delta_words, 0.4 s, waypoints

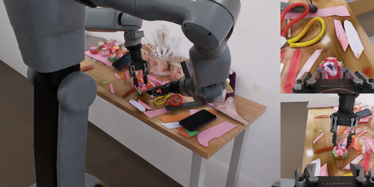R 57 576 1049, -54 45 71, 79 0 61, 70. L 7 634 1166, 18 88 -44, -93 0 -38, 35. Camera 662, 0 49 87, 100 0 0

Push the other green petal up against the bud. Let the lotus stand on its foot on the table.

R right 1 tipaway 0 open 1 L left 1 down 7 away 2 tipaway 0 close 3
